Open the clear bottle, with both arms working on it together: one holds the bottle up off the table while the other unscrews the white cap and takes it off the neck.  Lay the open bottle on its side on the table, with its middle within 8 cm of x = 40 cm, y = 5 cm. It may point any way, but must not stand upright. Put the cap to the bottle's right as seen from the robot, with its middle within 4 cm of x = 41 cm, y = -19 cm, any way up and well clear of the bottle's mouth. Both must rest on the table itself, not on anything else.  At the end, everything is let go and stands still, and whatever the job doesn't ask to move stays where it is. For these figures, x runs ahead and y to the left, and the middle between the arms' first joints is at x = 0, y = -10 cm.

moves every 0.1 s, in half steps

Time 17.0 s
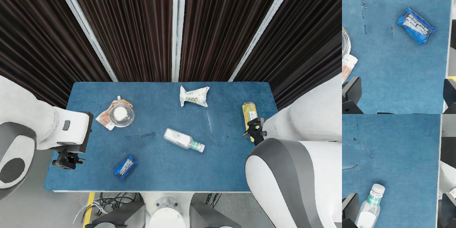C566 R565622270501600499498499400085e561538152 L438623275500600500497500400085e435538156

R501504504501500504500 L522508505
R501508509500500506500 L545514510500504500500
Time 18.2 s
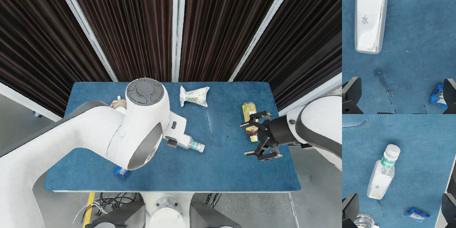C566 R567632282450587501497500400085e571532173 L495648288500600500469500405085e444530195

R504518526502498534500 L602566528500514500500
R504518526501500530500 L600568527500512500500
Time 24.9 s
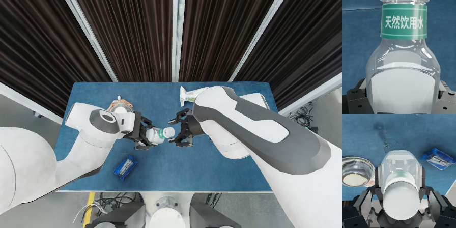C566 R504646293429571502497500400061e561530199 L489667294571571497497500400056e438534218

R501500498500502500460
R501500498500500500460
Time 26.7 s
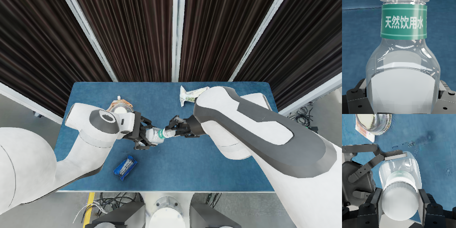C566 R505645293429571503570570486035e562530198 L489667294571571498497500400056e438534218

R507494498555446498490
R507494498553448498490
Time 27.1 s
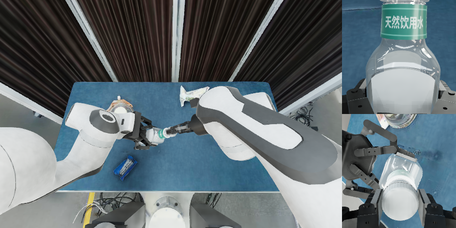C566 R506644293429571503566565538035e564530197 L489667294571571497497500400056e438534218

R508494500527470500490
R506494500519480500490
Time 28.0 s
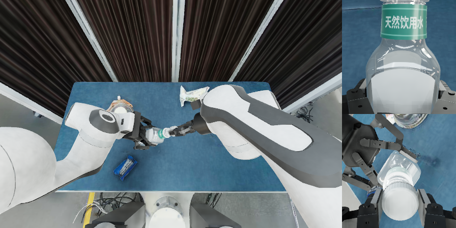C566 R509642293430571502561559553035e565530195 L488667294570571498497500400056e438534218

R556508496500500485490 L458506500502500515490
R563546494499500470490 L451508495500500525490
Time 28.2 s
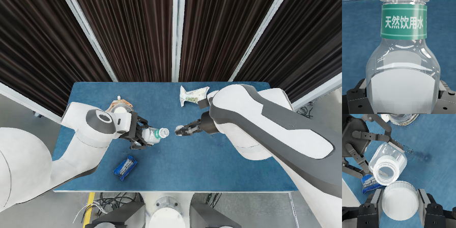C566 R516643293434575503565555553035e566530194 L483668294566575498497500400056e438533217

R544588495497500455490 L445516493501500542490
R525594500497500449490 L442524490501500551490
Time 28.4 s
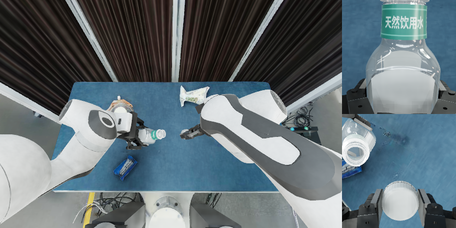C566 R520652292448585502573544552035e564530197 L477670294553585498497500400056e440533214

R516596503499500443490 L444538491501500559490
R514594502499500443490 L450544491501500559490
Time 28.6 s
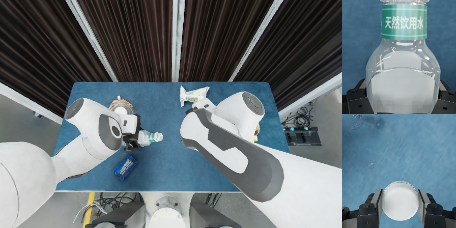C566 R522662292466594501580528552035e559531202 L472674293535594499496500400056e441532213

R512596502498502447490 L463556493501500557490
R512600502498502447490 L468566494502498553490
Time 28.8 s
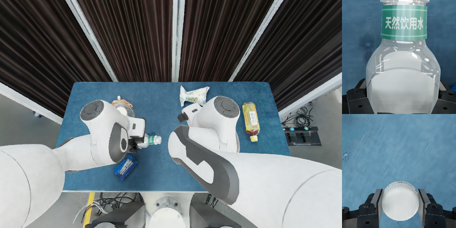C566 R523673292485599500585513552035e554533209 L469679292517598498497499400056e441533216

R507598504499500462490 L475566499502498540490
R504596508501500475490 L481566500503500532490e484526571
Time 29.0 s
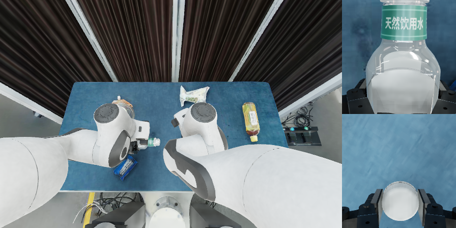C566 R523683292497600500585503552035e550536218 L466685291505600499497499400056e439535222

R504576508500500492490 L489558501503500518490e489526562
R503558505 L497546503503500505490
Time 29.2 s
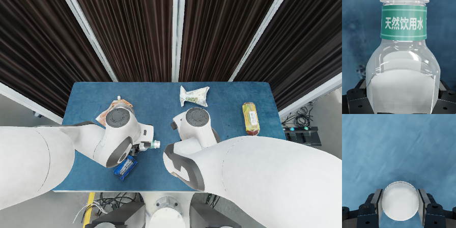C566 R524691292500600500586500552035e546539224 L466691291500600499497499400056e438538228

R497532503 L494526505
R497524501 L497516501
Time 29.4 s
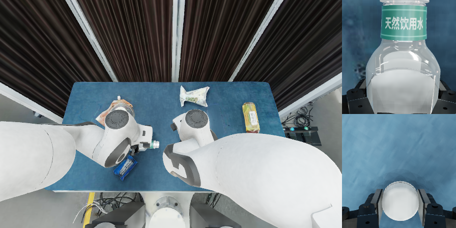C566 R524694292500600500586500552035e545541227 L465693291500600499497499400056e437539231

R497518503 L504512501
R497516503 L504510501
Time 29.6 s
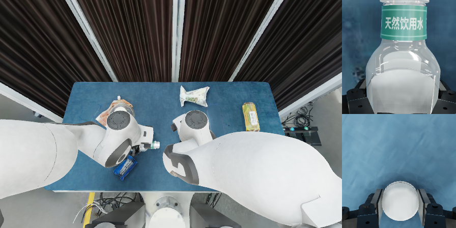C566 R524695292500600500586500552035e544542228 L465695291500600499497499400056e438540232

R497508503 L499504502
hold
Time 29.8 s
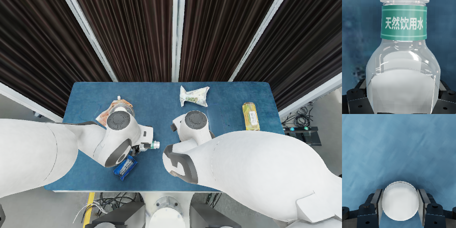C566 R524696292500600500586500552035e544542228 L465695292500600500497500400056e438540233

hold
hold
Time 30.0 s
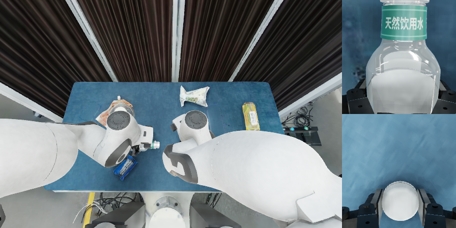C566 R524696292500600500586500552035e544542229 L465695292500600500497500400056e438540233

hold
R500500500500500500533 L500500500500500500529
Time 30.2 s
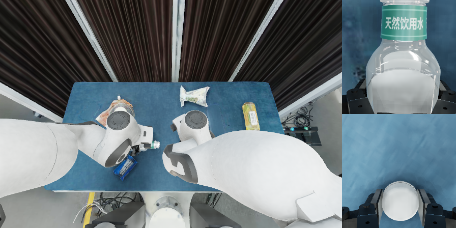C566 R524696292500600500586500552035e544542229 L465695292500600500497500400056e438540233

R500500500500500500533 L500500500500500500529
R500500500500500500533 L500500500500500500529
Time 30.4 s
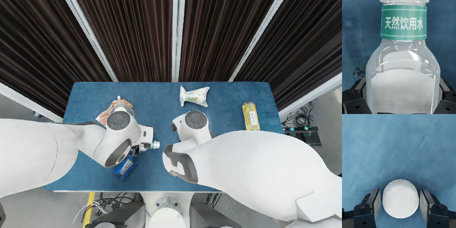C566 R524696292500600500586500552046e544542229 L465695292500600500497500400067e438540233

R500498500500500500526 L500500500500500500522
R500484500500500500518 L500484500500500500513
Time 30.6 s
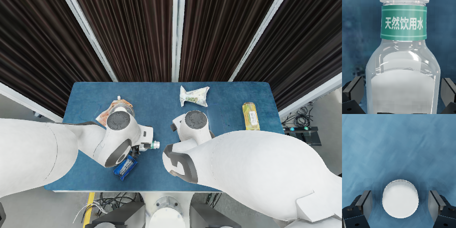C566 R524696293500600500586500552062e544542228 L465695292500600500497500400083e438540232

R500470500500500500510 L500470500500500500505
R501442498 L498440499
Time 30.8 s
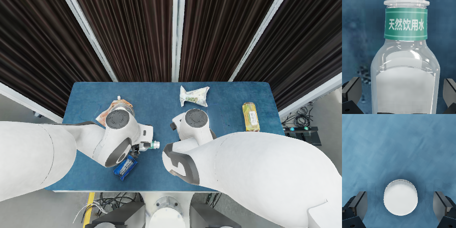C566 R523692293499600500585501552068e546540225 L465691292501600500497500400085e438538229

R504424495 L499422496
R504406495 L499404496
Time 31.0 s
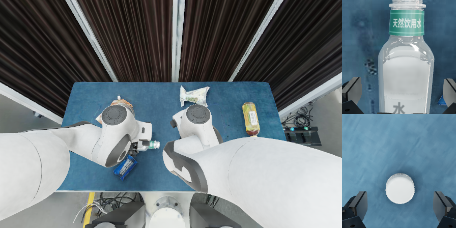C566 R523684293499600500585501552068e549537219 L465683292500600500497500400085e440535220

R502398494 L500398494
R504420495 L500418494
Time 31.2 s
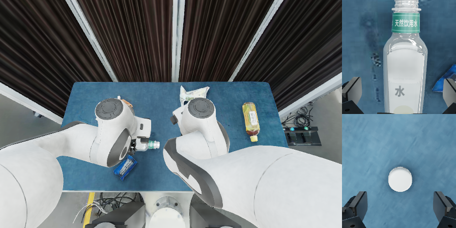C566 R523673293499600500585501552068e553534212 L465672292500600501497501400085e443532209

R504444495 L500442494
R503480497 L501478496
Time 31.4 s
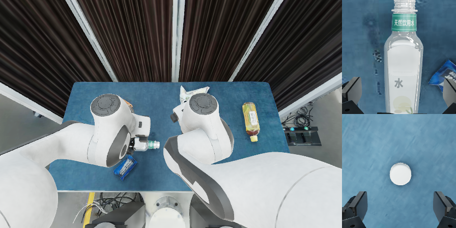C566 R524669293499600500585501552068e555532208 L465668292500600500497500400085e445531204

R503494499 L500494500
hold
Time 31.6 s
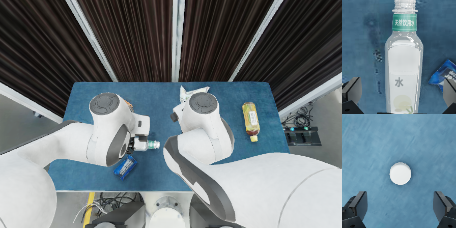C566 R524669293499600500585501552068e555532207 L465667292500600500497500400085e445531203

hold
hold
hold
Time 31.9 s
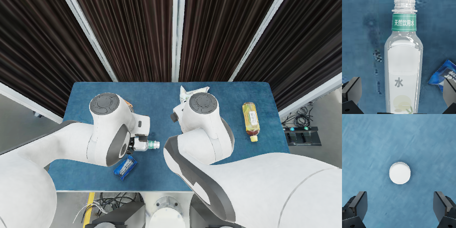C566 R524669293500600500585500552068e555532207 L465667292500600500497500400085e445531203

hold
hold
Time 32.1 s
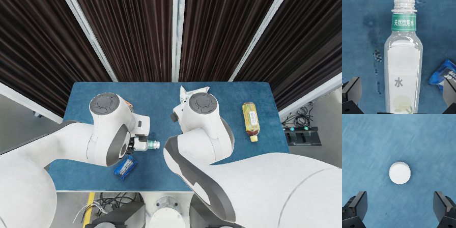C566 R524669293500600500585500552068e555532207 L465667292500600500497500400085e445531203

hold
hold
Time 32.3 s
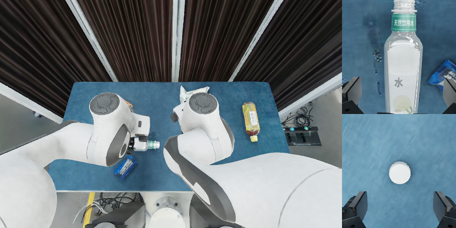C566 R524669293500600500586500552068e555532207 L465667292500600500497500400085e445531203

hold
hold
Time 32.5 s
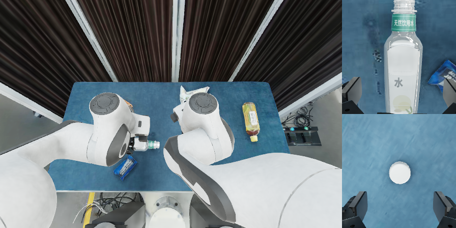C566 R524669292500600500586500552068e555532207 L465667292500600500497500400085e445531203

hold
hold
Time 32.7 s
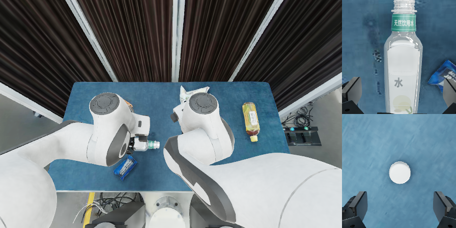C566 R524669292500600500586500552068e555532207 L465667292500600500497500400085e445531203

hold
hold
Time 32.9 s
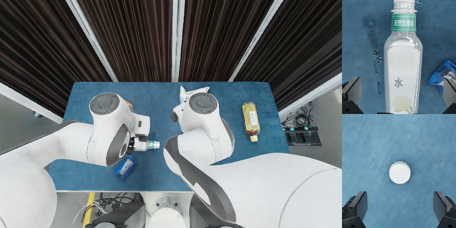C566 R524669292500600500586500552068e555532207 L465667292500600500497500400085e445531203

hold
hold
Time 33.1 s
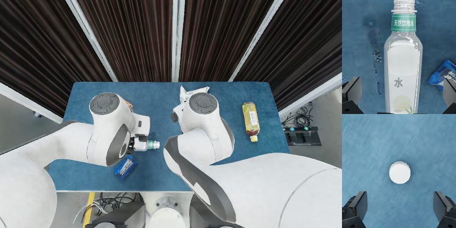C566 R524669292500600500586500552068e555532207 L465667292500600500497500400085e445531203

done
